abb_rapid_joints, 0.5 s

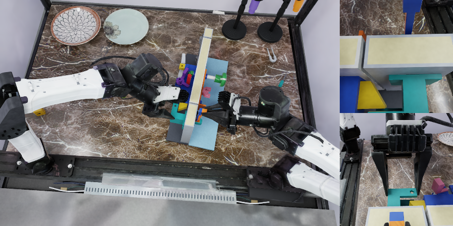R joints 46 48 29 1 -36 -12, 147 -128 229, 15 95 -26, 99 -16 -1, 11. L joints -58 102 78 -28 28 30, 174 -29 169, -11 -72 -69, -99 16 0, 51. Camera -156 -26 926, 39 1 -92, 6 -100 2
T_ROB_R: MoveAbsJ [46.2,48.0,28.5,0.5,-35.8,-12.1], vmax, fine, tool0;
T_ROB_R: g_MoveTo 11.4;
T_ROB_L: MoveAbsJ [-58.3,101.6,78.1,-28.3,27.6,30.5], vmax, fine, tool0;
T_ROB_L: g_MoveTo 51.4;

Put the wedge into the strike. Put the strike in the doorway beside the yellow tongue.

T_ROB_R: MoveAbsJ [45.7,48.0,27.0,2.3,-36.7,-12.9], vmax, fine, tool0;
T_ROB_R: g_MoveTo 0.0;
T_ROB_L: g_MoveTo 40.3;
